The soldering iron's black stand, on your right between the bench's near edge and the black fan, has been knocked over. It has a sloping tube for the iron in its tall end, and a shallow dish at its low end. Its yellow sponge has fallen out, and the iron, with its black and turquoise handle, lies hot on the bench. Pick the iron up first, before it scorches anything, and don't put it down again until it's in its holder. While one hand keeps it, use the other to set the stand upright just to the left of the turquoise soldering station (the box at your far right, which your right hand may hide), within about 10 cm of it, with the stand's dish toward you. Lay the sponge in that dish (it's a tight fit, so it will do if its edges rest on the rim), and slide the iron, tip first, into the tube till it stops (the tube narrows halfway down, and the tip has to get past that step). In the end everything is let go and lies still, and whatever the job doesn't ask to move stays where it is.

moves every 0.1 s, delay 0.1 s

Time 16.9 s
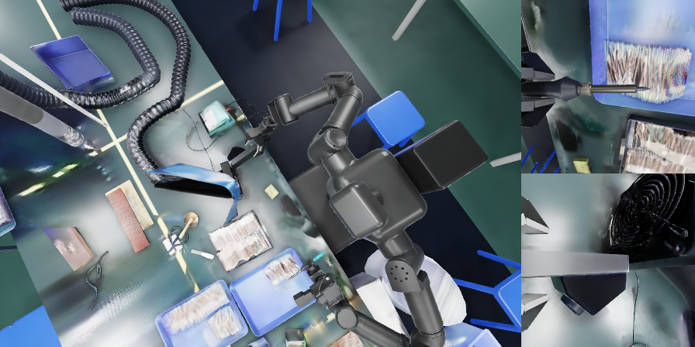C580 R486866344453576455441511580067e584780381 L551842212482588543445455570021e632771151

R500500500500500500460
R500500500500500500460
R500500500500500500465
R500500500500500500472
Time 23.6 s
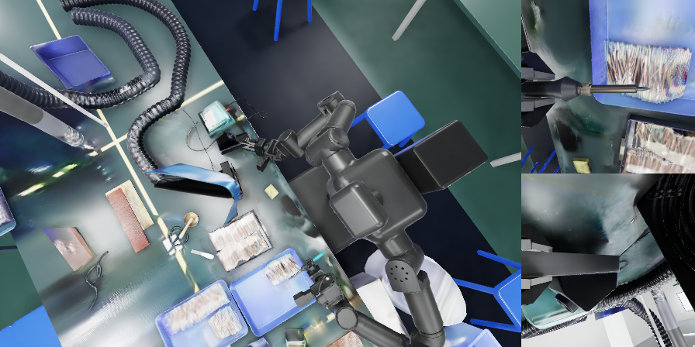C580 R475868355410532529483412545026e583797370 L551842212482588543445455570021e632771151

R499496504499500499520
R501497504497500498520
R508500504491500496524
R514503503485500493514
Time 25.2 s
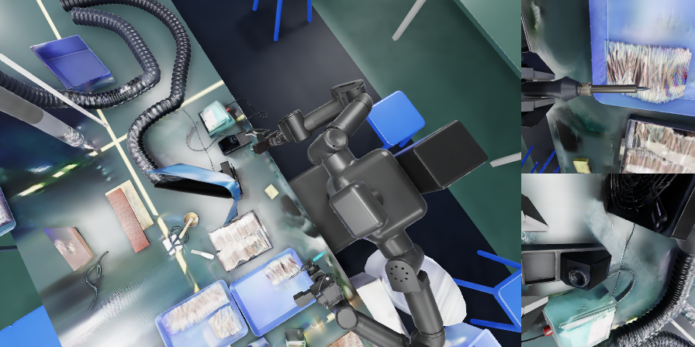C580 R485848351428569505465457583072e598778373 L551842212482588543445455570021e632771151

R517484503485493499500
R517485502484493499505
R515485502484493500500e508463503
R515485501484494500505e502464507
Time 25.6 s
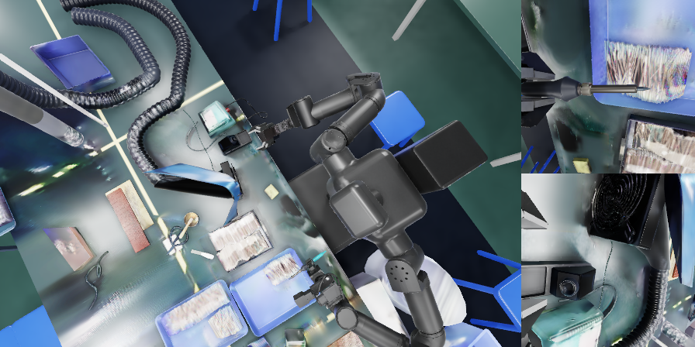C580 R490840349427565479455478587077e605764373 L551842212482588543445455570021e632771151

R516487501485493499500
R515486500484493499505
R514485500484493500500e497481504
R508492503491497500500e494484506
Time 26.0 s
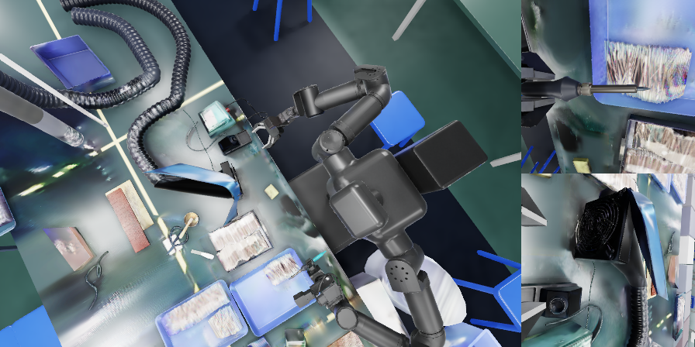C580 R495832347430555455445498584083e606755374 L551842212482588543445455570021e632771151

R506503504
R503503500
R503503500
R503502500
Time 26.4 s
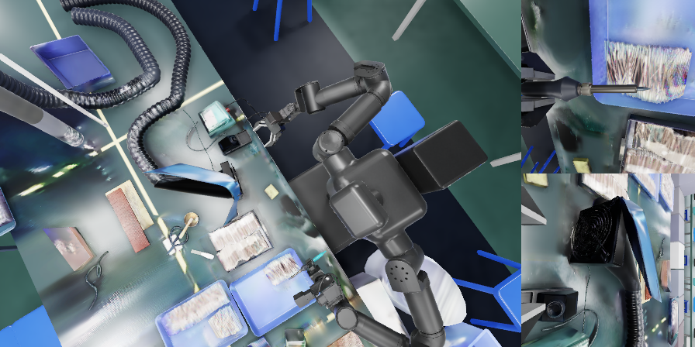C580 R496832348431556454445500583083e605752375 L551842212482588543445455570021e632771151

R502501501
hold
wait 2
R501504495502499498500
R503507490503499496500
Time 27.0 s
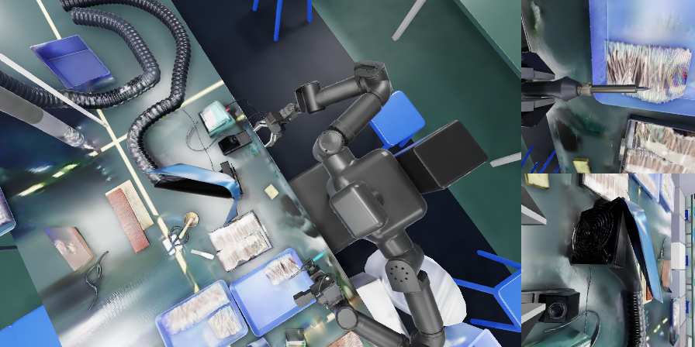C580 R497833348431557455445500584083e604751376 L551842212482588543445455570021e632771151

R503507486504498495500e485485511
R504507487504498495500e483484513
R506508486504498495500
R505508486503499495500
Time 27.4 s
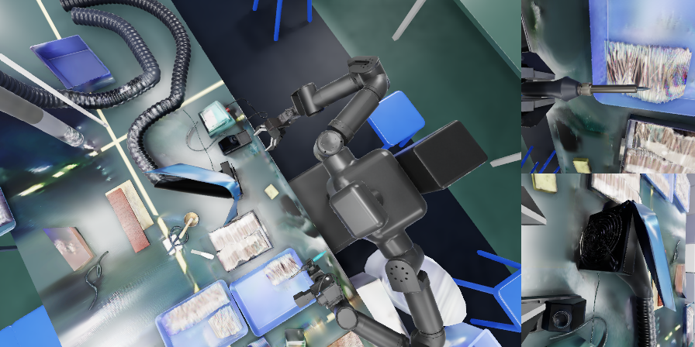C580 R498836343436564458444499583083e600747379 L551842212482588543445455570021e632771151

R503505489502499496500
R502505490503499497500e488494508
R502506489504499496500e486495508
R505507485503498495500
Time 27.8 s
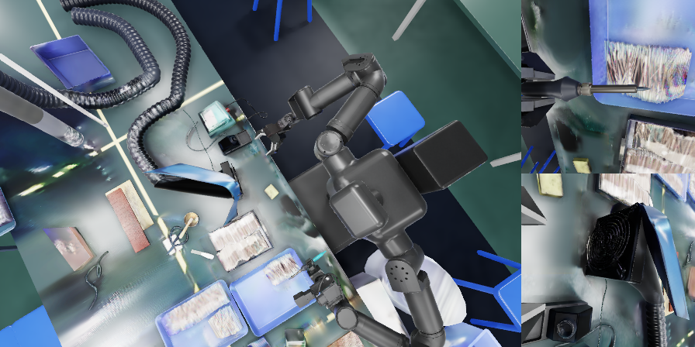C580 R499839339441570460443499582083e596746382 L551842212482588543445455570021e632771151

R503506486503498496500
R503507487503499495500
R502507486504499495500
R500503489503498498500
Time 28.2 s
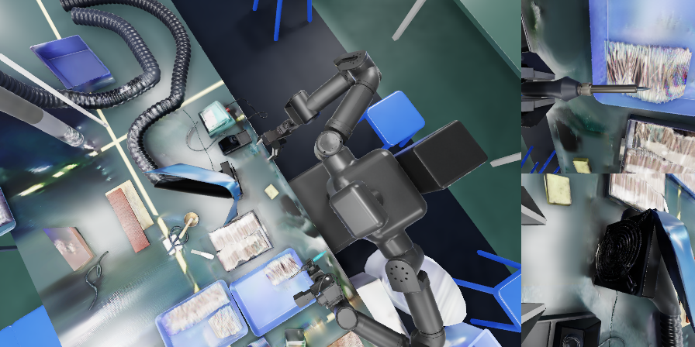C580 R501843334447577464442499582083e591746385 L551842212482588543445455570021e632771151

R501503488502498498500
R502506489503499496500
R502505485503498496500
R501505486503498496500
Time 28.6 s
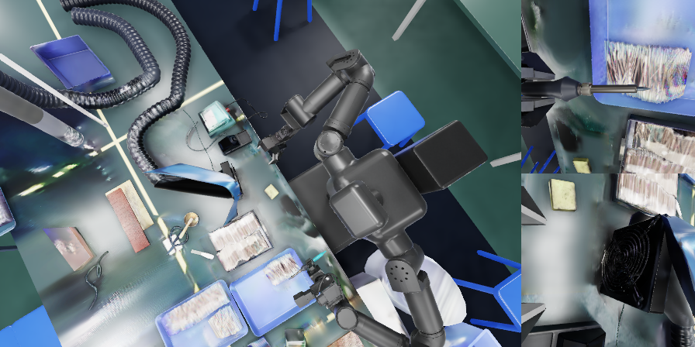C580 R502845330452581466441499581083e585749387 L551842212482588543445455570021e632771151

R501506485503498496500
R500505486504498496500
R500503489502499498500
R499503489502499498500
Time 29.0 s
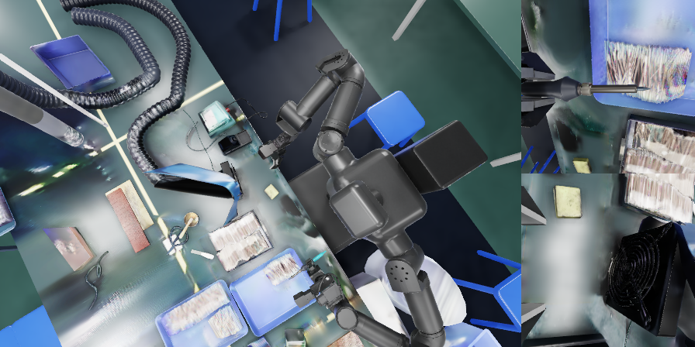C580 R503848326457585469440498580083e577753390 L551842212482588543445455570021e632771151

R503506488503499496500
R501505484503498496500
R502506485503498496500e471512504
R501506485503498496500e469512503
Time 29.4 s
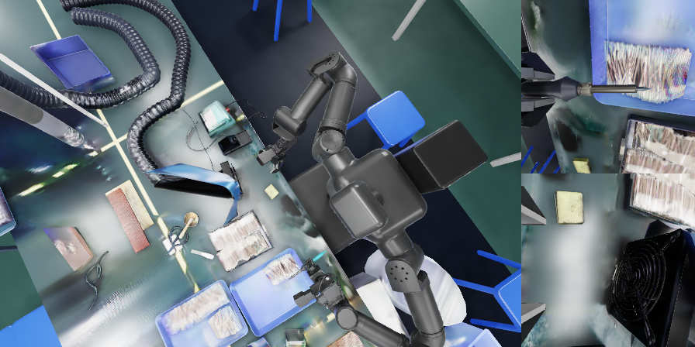C580 R505850321463589473439499579083e569758391 L551842212482588543445455570021e632771151

R502507487504498496500
R500504490503498498500
R500505490502499497500
R502507489503499496500
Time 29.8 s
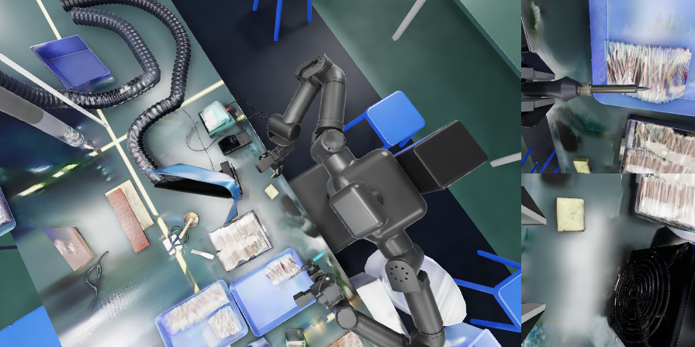C580 R506853317469592477438499579083e558762392 L551842212482588543445455570021e632771151

R501507487503498496500
R502507486503498496500
R501507487504499496500
R501507486504499496500
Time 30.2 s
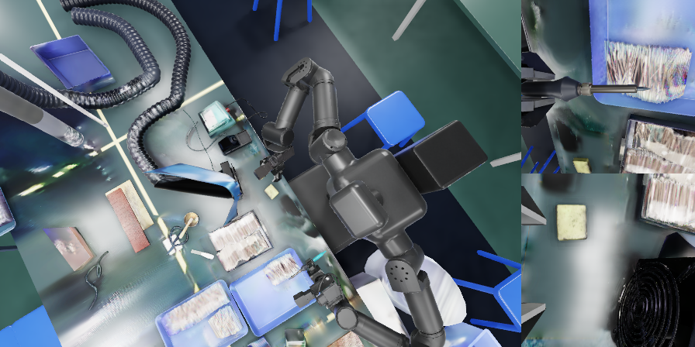C580 R508856312476595482437499578083e546765390 L551842212482588543445455570021e632771151

R500505490502498498500
R501505491502498497500
R502506489503499496500
R500506487504499496500
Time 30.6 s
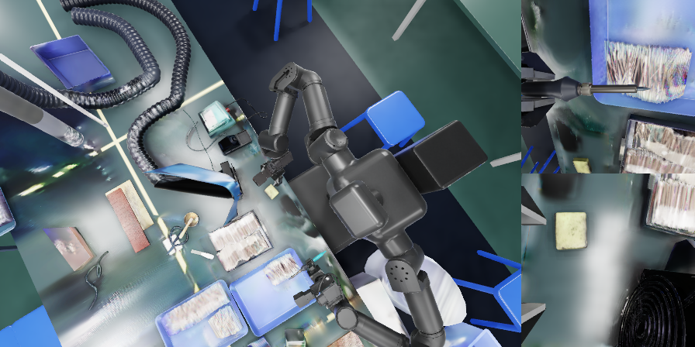C580 R509859308482597485436500577083e531764386 L551842212482588543445455570021e632771151

R502507488504498496500
R501507490504498497500
R501506491504498497500
R501506496505497497500e449469456
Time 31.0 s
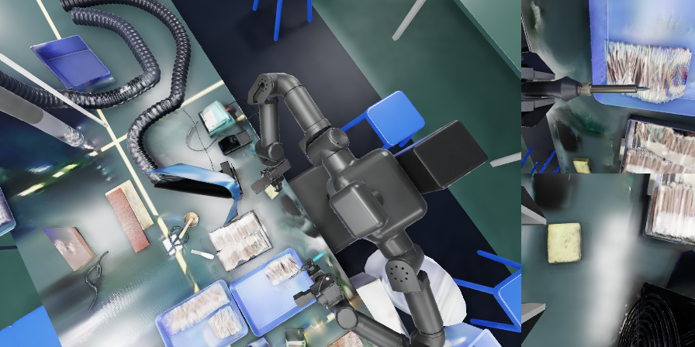C580 R509861302487599489436500577083e509755375 L551842212482588543445455570021e632771151

R506507495504497496500
R504506494503498497500
R502504493502499498500
R502504494502499498500
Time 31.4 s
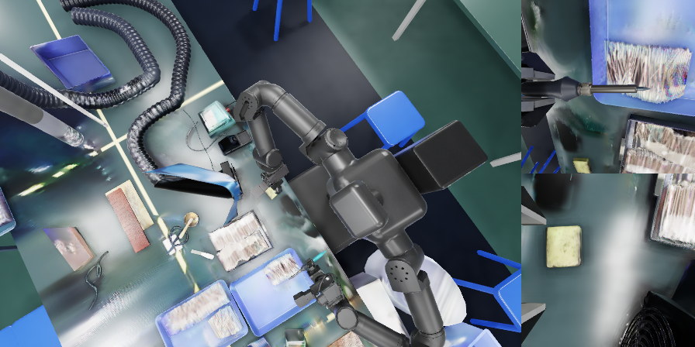C580 R510863300492599494434500576083e496749363 L551842212482588543445455570021e632771151

R502503494
R501503494501499498500
R501503495
R500502496501499499500
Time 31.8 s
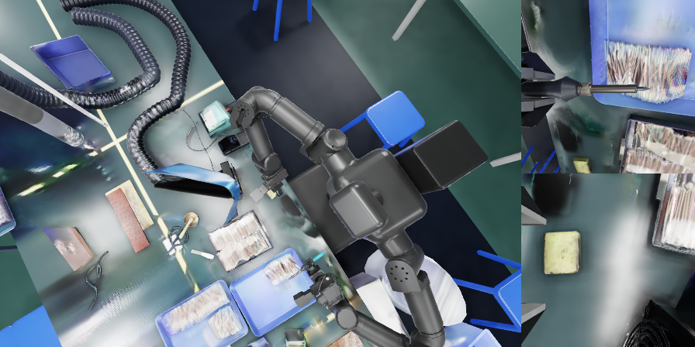C580 R511865298495600495434500575083e492749357 L551842212482588543445455570021e632771151

R501502496502500498500
R500502496
R500502495
R501502496501499499500
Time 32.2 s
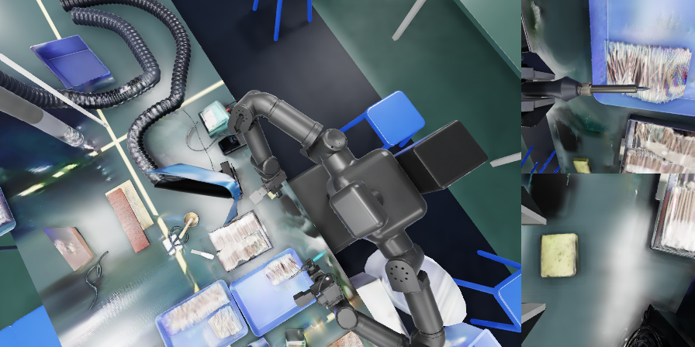C580 R512866297497600497434500575083e490749353 L551842212482588543445455570021e632771151

R501501496
R500501496501499499500
R501502497
R500502496501499499500
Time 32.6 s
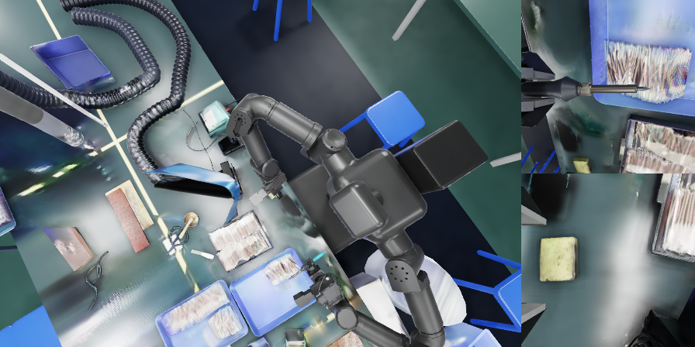C580 R512866296498600499433500575083e488749350 L551842212482588543445455570021e632771151

R501502496
R500502495501499499500
R501501497
hold
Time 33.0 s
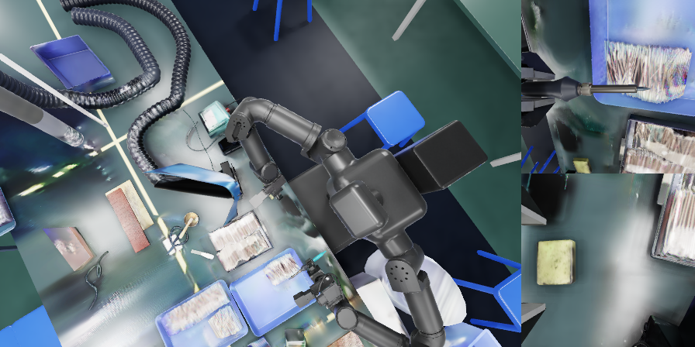C580 R512867294500600500433500574083e487749348 L551842212482588543445455570021e632771151

hold
hold
hold
R500504500500500499488
R500509500500500499488
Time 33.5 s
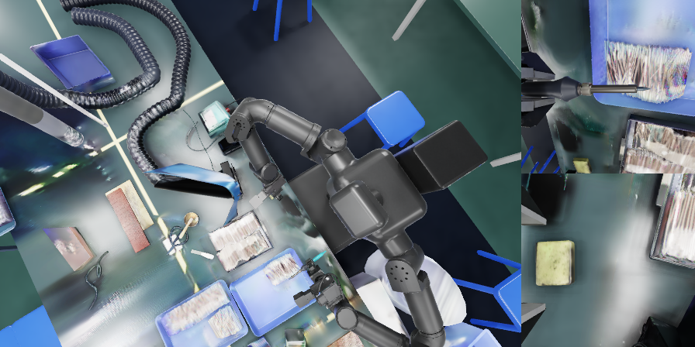C580 R512868294500600500433500574080e487750347 L551842212482588543445455570021e632771151

R500510500500500500492
R500509500
R500508500
R499507499
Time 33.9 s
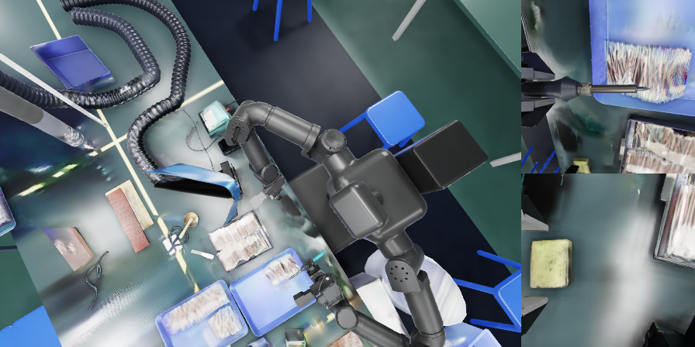C580 R513871294501600500433500574072e486752345 L551843212482588543445455570021e632771151

R499507499
R499506499
R500505500
R500505499
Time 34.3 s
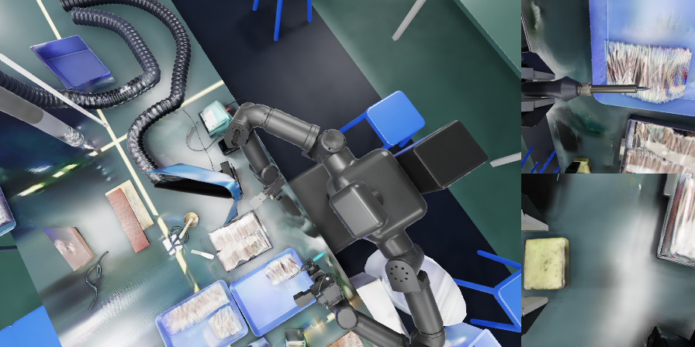C580 R513874294501600500433500574072e485753343 L551843212482588543445455570021e632771151

R499505499
R499504499
R499504499
R499504499
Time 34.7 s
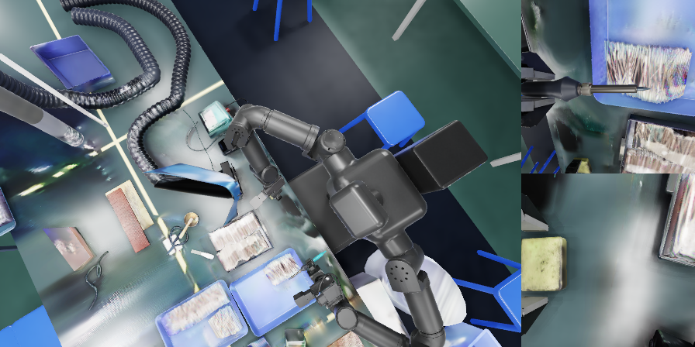C580 R513876294501600500433500574072e485754342 L551843212482588543445455570021e632771151

R499504500
R499504500
R500504499
R499504499
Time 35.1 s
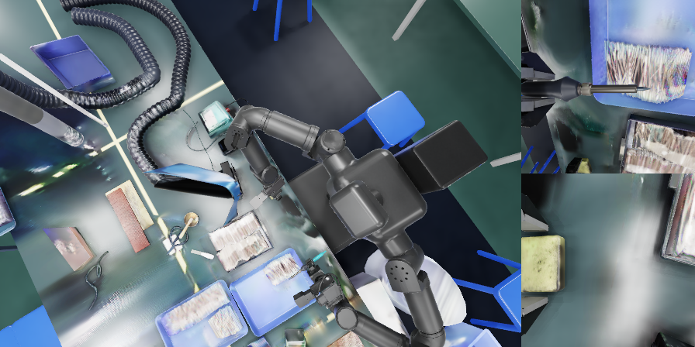C580 R513877294501600500433500574072e485755341 L551843212482588543445455570021e632771151

R499504499
R499504499
R499502499
hold
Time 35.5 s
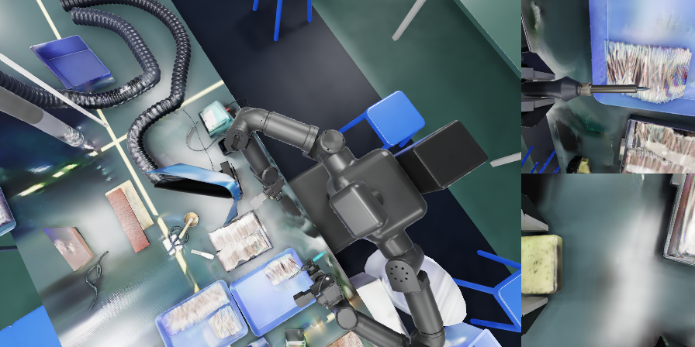C580 R513878294501600500433500574072e485756341 L551843212482588543445455570021e632771151

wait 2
R499501499
R499502499
R500503500
R500503500
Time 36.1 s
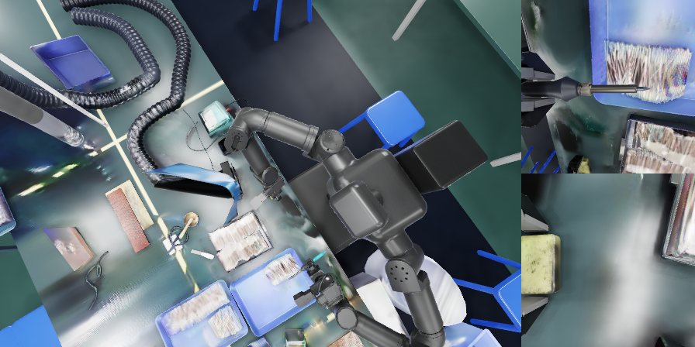C580 R512879294501600500433500574072e485757340 L551843212482588543445455570021e632771151

R500502500
R500502500
R500503500
R500503500
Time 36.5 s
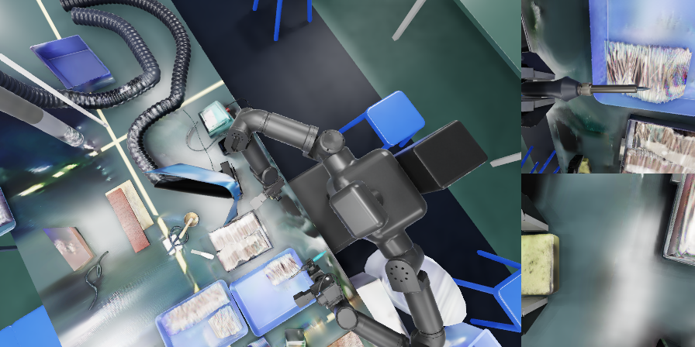C580 R513879294501600500433501574072e485757340 L551843212482588543445455570021e632771151

R500500500
R500500500
hold
hold
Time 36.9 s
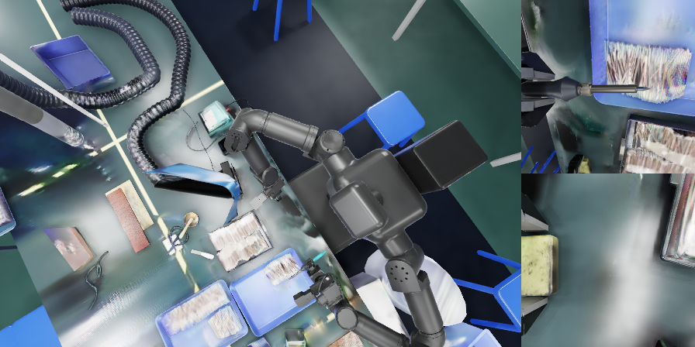C580 R512880294500600500433500574072e485757340 L551843212482588543445455570021e632771151

R500500501500500500494
R500499501500500500494
R500499501500500500485
R500500501500500500487
R500501502500500500490
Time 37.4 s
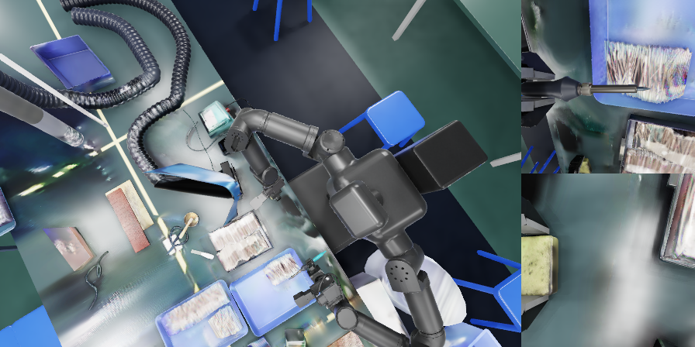C580 R512879293500600499433501574063e485757340 L551843212482588543445455570021e632771151

R500501502500500500494
R501500502
hold
hold
